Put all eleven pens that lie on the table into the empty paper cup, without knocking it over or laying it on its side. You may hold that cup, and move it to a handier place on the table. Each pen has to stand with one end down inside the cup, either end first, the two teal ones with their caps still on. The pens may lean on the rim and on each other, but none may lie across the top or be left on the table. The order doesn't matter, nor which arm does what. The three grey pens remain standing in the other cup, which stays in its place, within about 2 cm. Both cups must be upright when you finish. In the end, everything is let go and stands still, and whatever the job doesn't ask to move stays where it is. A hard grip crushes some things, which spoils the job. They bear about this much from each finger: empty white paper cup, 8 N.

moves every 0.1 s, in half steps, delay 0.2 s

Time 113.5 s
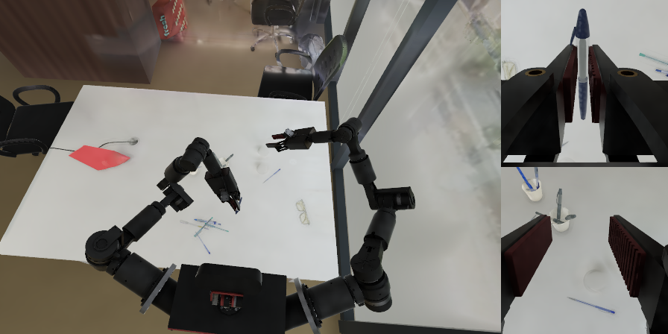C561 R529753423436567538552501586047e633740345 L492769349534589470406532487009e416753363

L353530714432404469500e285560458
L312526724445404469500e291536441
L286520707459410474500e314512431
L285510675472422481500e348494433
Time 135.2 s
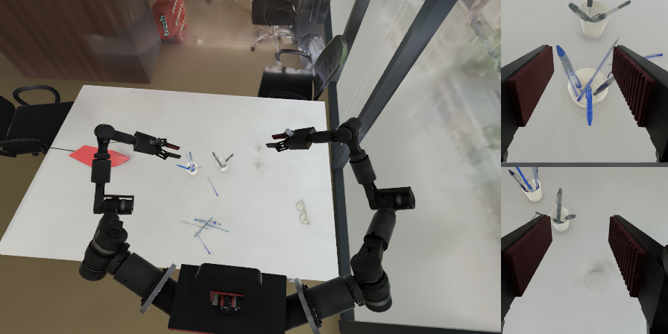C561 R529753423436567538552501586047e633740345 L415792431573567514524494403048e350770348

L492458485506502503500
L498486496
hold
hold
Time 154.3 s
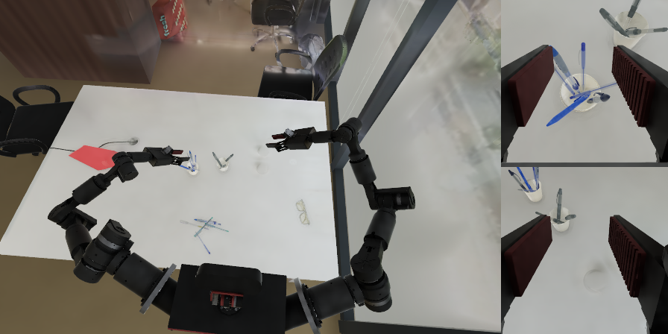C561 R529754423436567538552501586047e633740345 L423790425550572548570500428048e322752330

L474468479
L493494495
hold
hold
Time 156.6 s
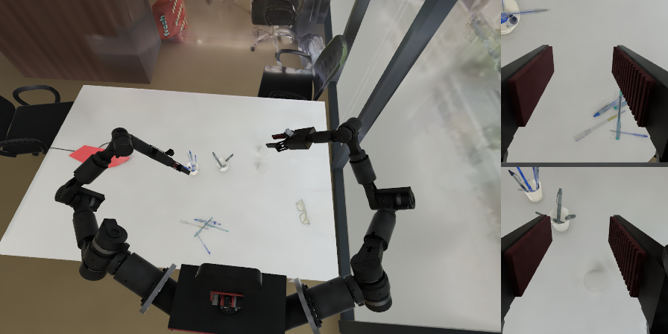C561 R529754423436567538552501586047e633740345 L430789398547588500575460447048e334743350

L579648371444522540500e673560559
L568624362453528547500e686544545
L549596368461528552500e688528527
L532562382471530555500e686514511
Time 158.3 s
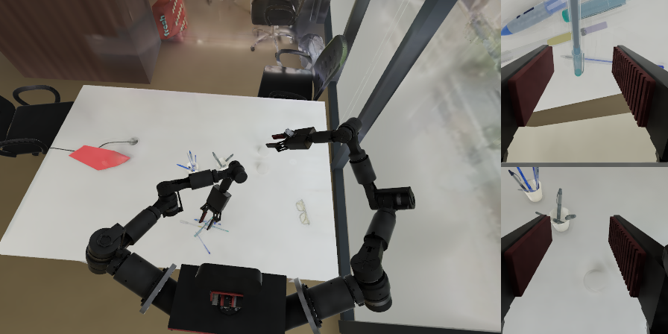C561 R529754423436567538552501586047e633740345 L449833347457573446577499436045e418757360

L496504500
L496504500
L496504502
L498504502500498500500
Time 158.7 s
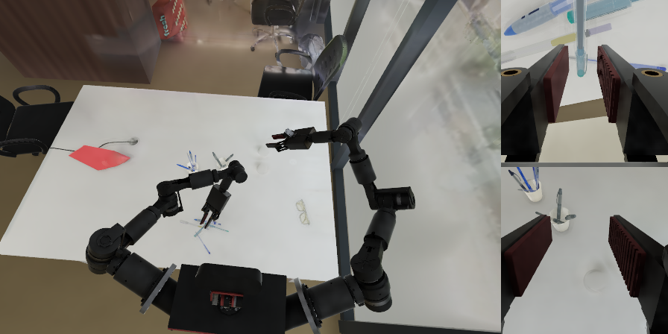C561 R529754423436567538552501586047e633740345 L449833347457573446578500437023e418757360

L498504502
L496504502
L498504500
L500504500
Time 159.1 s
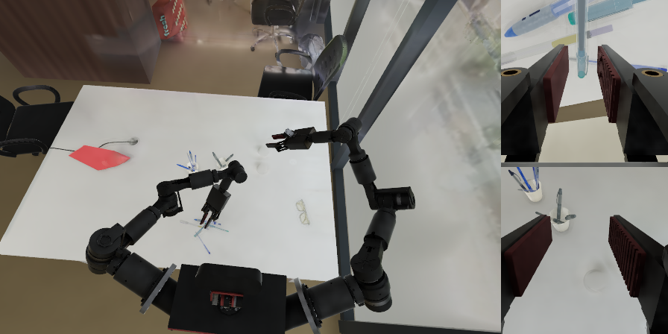C561 R529754423436567538552501586047e633740345 L448834347457573446578500437024e418757360

L500504500
L500506500
L500506500
L498506500
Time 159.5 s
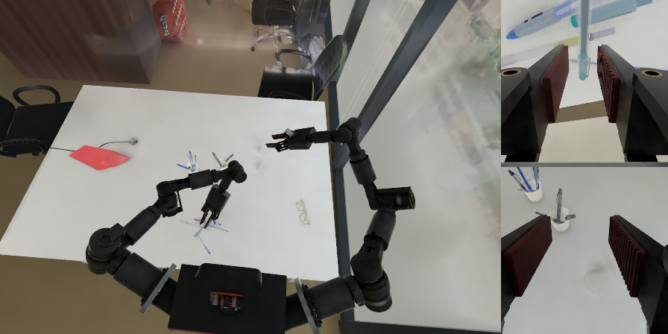C561 R529754423436567538552501586047e633740345 L448835348457573446578500437024e418758360

L500504500
L500504500
L500504500
L500504500
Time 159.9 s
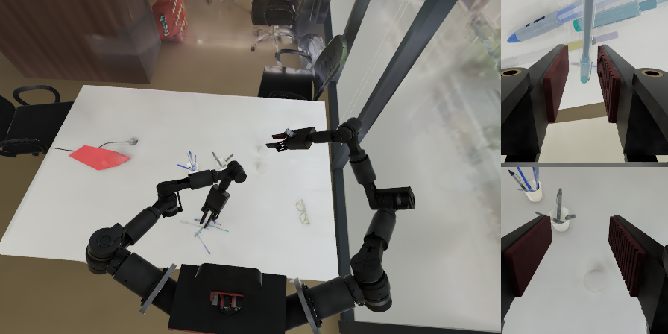C561 R529754423436567538552501586047e633740345 L448836348457573446578500438024e418758360

L500506500
L500506500
L500506500
L500504500
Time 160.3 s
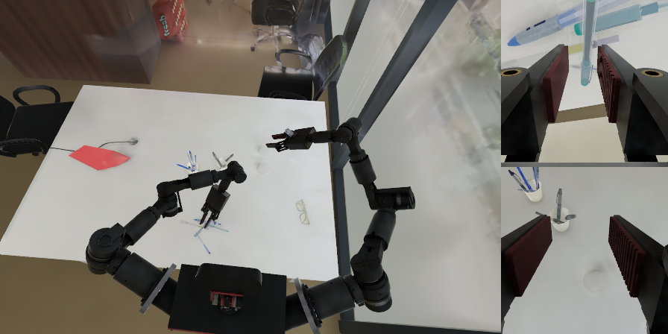C561 R529754423436567538552501586047e633740345 L448836348457573446578500438024e418758359

L500504500
hold
hold
hold
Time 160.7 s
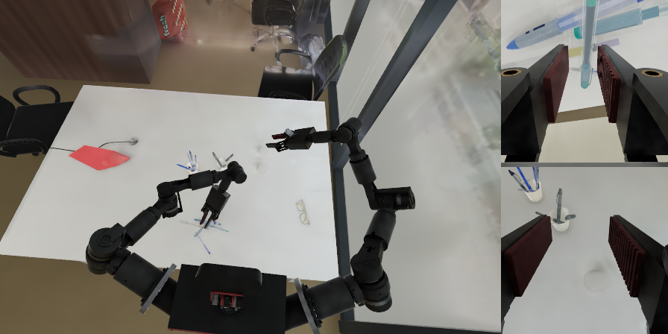C561 R529754423436567538552501586047e633740345 L448837348457573446578500438024e418758359

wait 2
L500502500500500500483
L500502500500500500483
L500500500500500500489
hold
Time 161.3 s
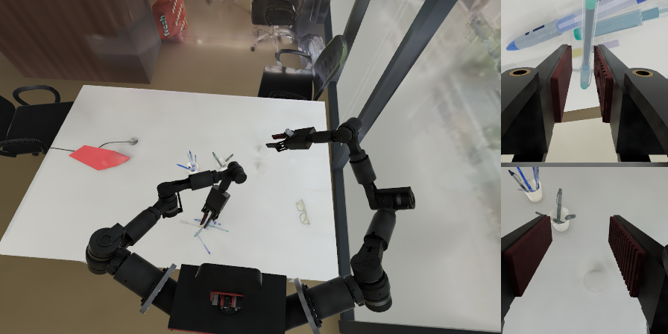C561 R529754423436567538552501586047e633740345 L448838348457573446578500438011e418758359

hold
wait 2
L500474500500498498500
L500448500
L500418500498496484500
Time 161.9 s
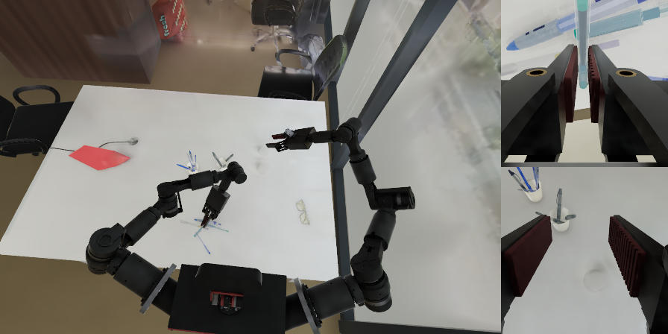C561 R529754423436567538552501586047e633740345 L448837348457573446578500438008e417758360

L502396502497490470500
L498390504498488464500
L498390504502488464500
L500390504504488465500
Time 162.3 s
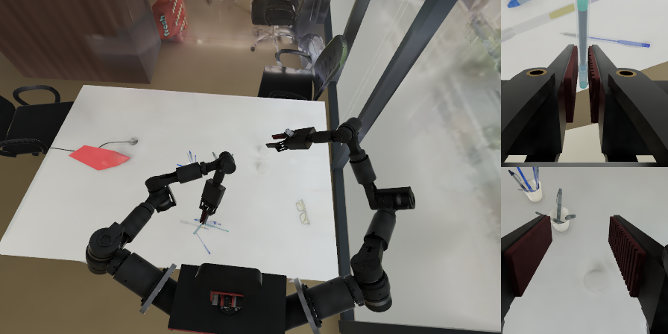C561 R529754423436567538552501586047e633740345 L449819348471577444580488442008e405755365

L498390504507488467500
L498390504509488467500
L500388502511488469500
L500388502515488470500
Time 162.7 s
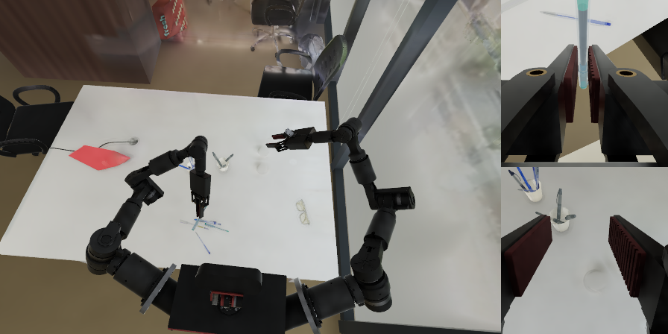C561 R529754423436567538552501586047e633740345 L449796348495583445580470448008e386750369

L500388504517488470500
L498436504510494483500
L498482502503500494500
hold
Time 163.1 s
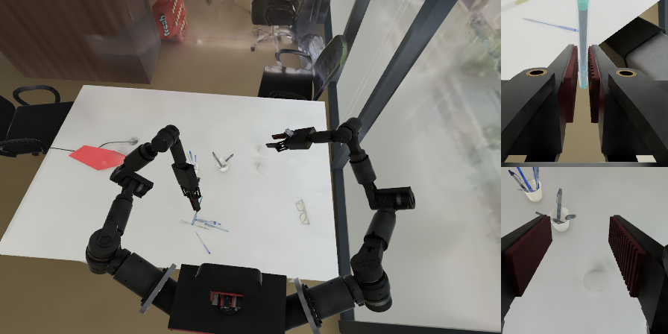C561 R529754423436567538552501586047e633740345 L449774348518587453577459452008e375744370

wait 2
L502502504502500498500e500502500
L511504513503500492500e498510496
L523508528508502483500e493522493
L531512545513502474500e491532487
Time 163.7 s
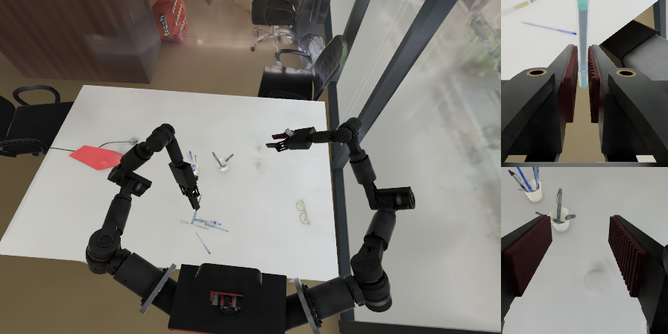C561 R529754423436567538552501586047e633740345 L449773349520587455576457452008e373744370

L536512561517500470500e486542481
L536512575521498468500e483548476
L529510591527496465500e479554470
L519510607531494465500e474560464
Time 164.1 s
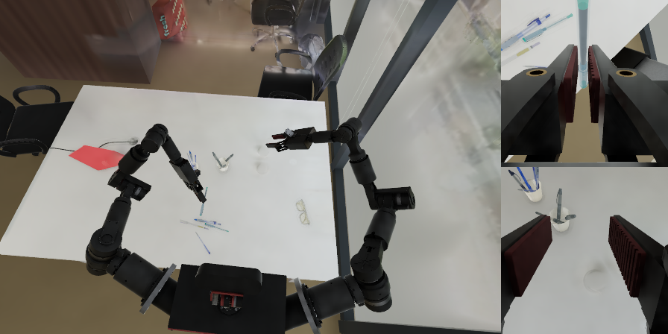C561 R529754423436567538552501586047e633740345 L456775360537586464566449445008e371751367

L504508620535492466500e474560458
L484510634539488472500e473560454
L460510639542484478500e473558451
L436512639543480484500e472556447
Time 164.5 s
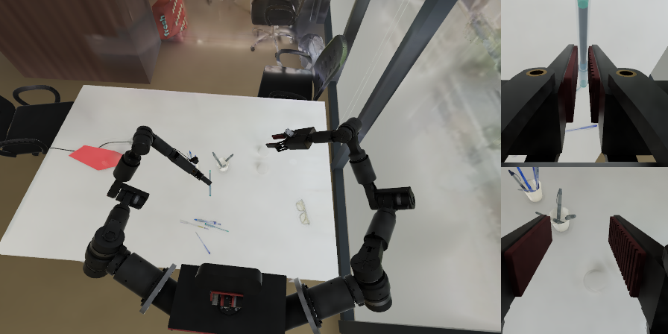C561 R529754423436567538552501586047e633740345 L459777384559580487554450432008e366763360

L415514631539480492500e475550448
L402516619538480498500e477542450
L394516603534480503500e477538450
L392518585529482505500e479532456
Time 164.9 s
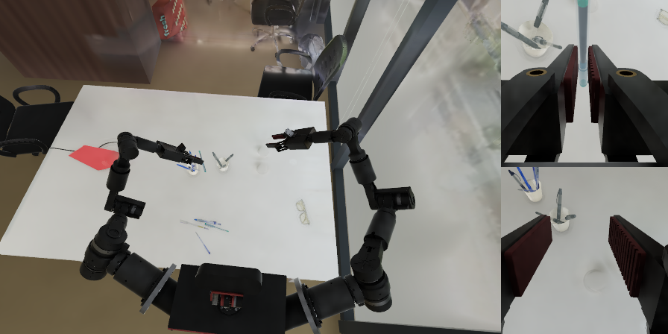C561 R529754423436567538552501586047e633740345 L445779413566572520558468425008e360774350

L402516566523484508500e484524463
L422514544515486507500e489518473
L454508525508494503500e494510484
L483504510e497504494
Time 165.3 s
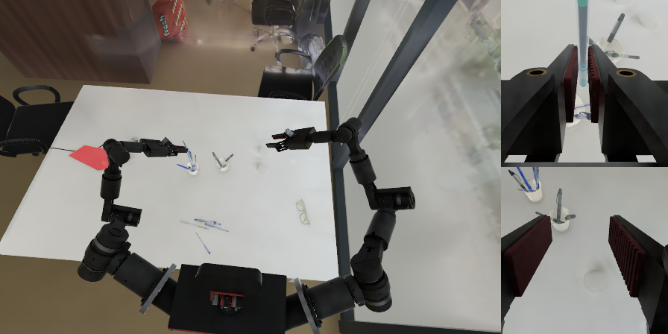C561 R529754423436567538552501586047e633740345 L424782430560569542567486427008e357780341

hold
hold
hold
hold
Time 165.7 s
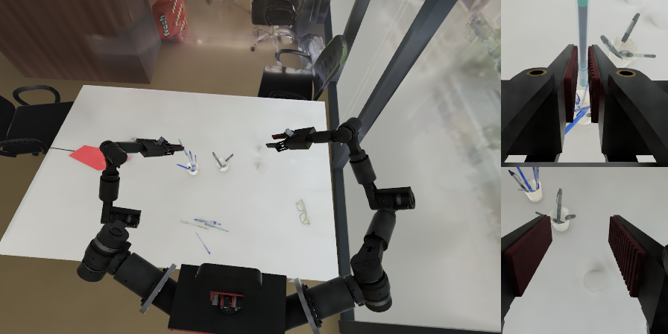C561 R529754423436567538552501586047e633740345 L421782432558568545568488428008e356781339

L498512500
L496522500
L496528498
L498530498
L496530500500498500500
L496528500
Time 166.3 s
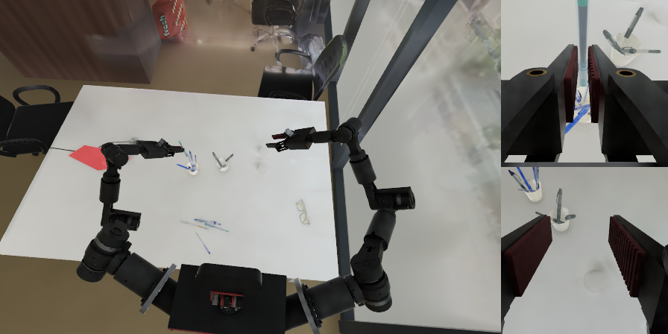C561 R529754423436567538552501586047e633740345 L420786432558568545568489428008e356783337

L498528498
L500528498
L500530500
L500530500
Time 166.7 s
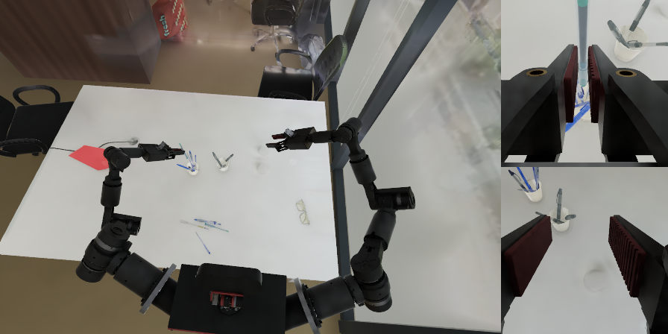C561 R529754423436567538552501586047e633740345 L420792432558568545569489428008e356786333

L500518498
L500518498
L500524500
L502528500
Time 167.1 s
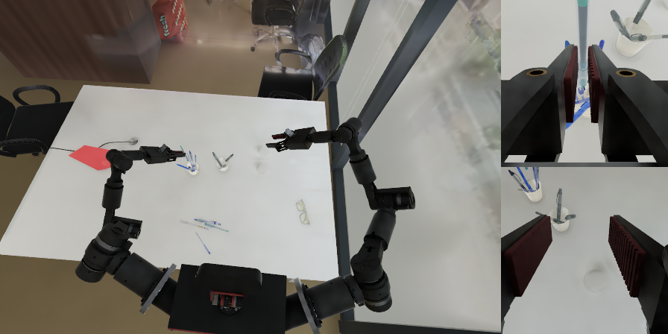C561 R529754423436567538552501586047e633740345 L420797432558568545569489428008e357788330

L500528500
L500518500
L500516498
L500520500
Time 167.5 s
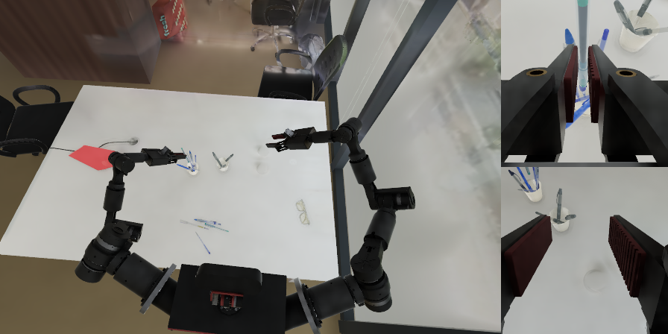C561 R529754423436567538552501586047e633740345 L420802432558568545569489428008e357790327

L500522500
L500518500
L500516500
L500516498
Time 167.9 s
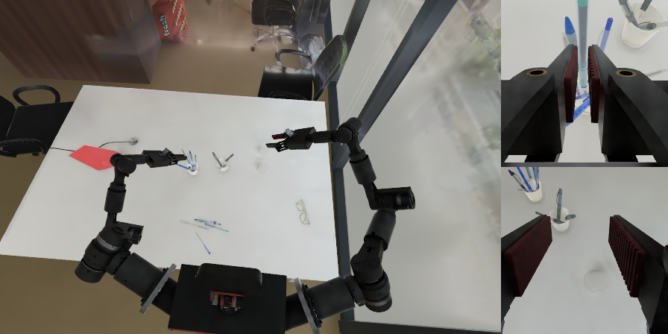C561 R529754423436567538552501586047e633740345 L420806432558568545569489428008e358791325

L500514498
L500512500
L500512500
L500510500
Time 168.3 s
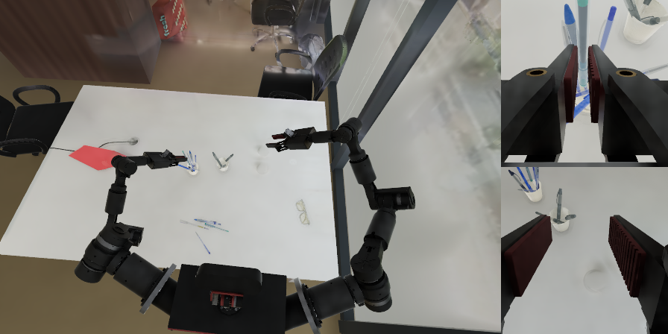C561 R529754423436567538552501586047e633740345 L420809432558568545569489428008e358792324

L500508500
L500508500
L500508500
L500506500
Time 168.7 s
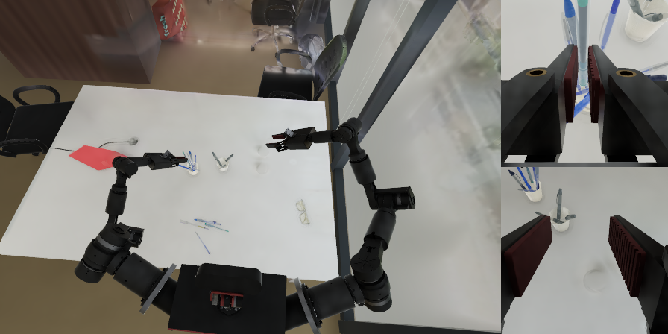C561 R529754423436567538552501586047e633740345 L420811432558568545569489428008e359792323

L500506500
L500506500
L500506500
L500506500
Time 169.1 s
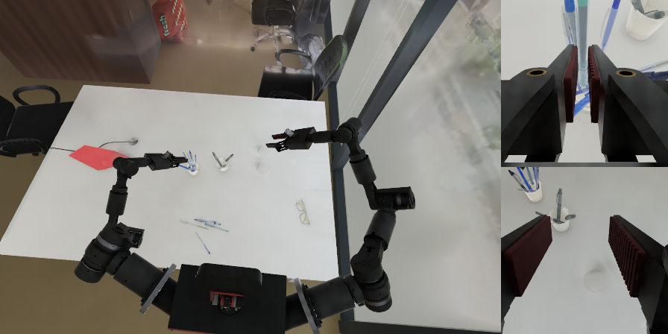C561 R529754423436567538552501586047e633740345 L420812432558568545569489428008e359793322

L500504500
L500504500
L500504500
L500506500
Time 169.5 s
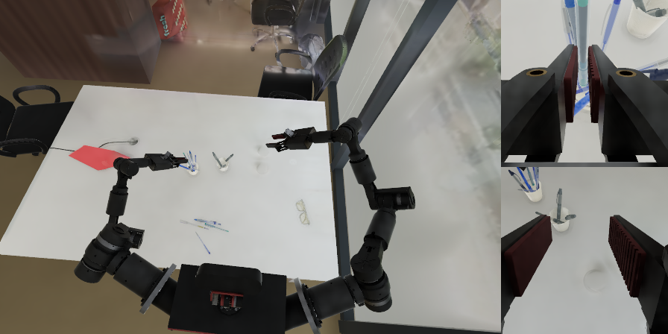C561 R529754423436567538552501586047e633740345 L420813432558568545569489429008e359793322

L500506500
L500504500
L500504500
L500504500
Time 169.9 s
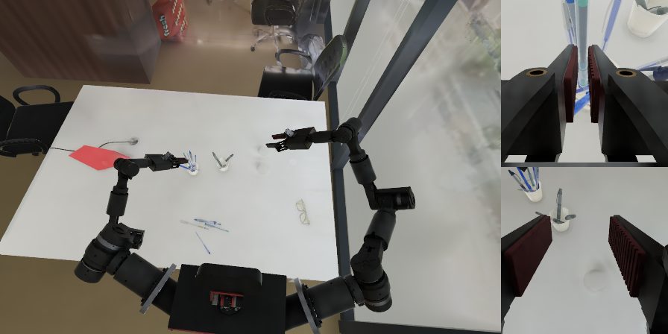C561 R529754423436567538552501586047e633740345 L420814432558568545569489428008e359793321

L500502500
L500502498
L500500500
L500500500
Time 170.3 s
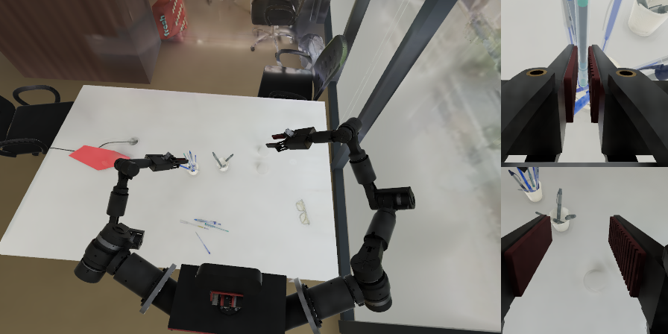C561 R529754423436567538552501586047e633740345 L420815432558568545569488429008e359793321

hold
L500510500
L500520502
L500518500
L500510498
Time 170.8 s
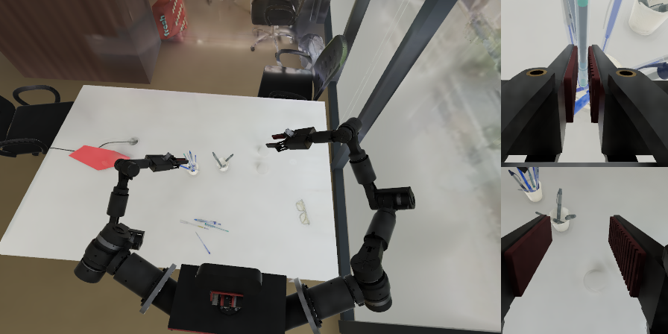C561 R529754423436567538552501586047e633740345 L420816432558568545569489428008e359793320

L500504500500500500513
L500500500500500500513
L500500500500500500510
hold
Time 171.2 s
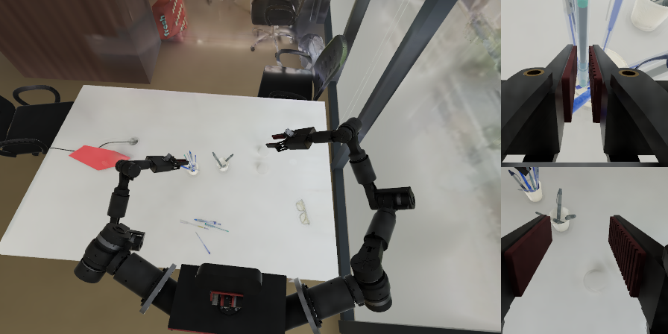C561 R529754423436567538552501586047e633740345 L420818432558568545569489428013e360794319

hold
hold
hold
L496482498
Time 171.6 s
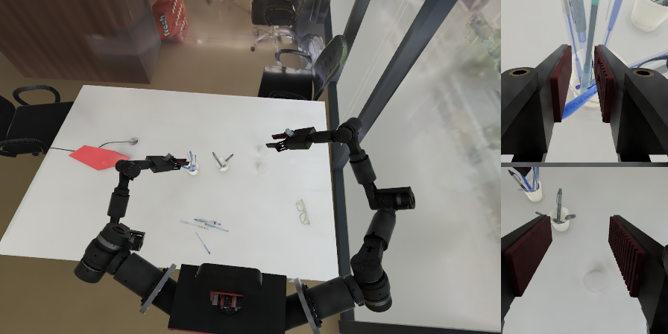C561 R529754423436567538552501586047e633740345 L420818432558568545569489429018e359794319

L490464497
L488446497
L486434497
L486430497
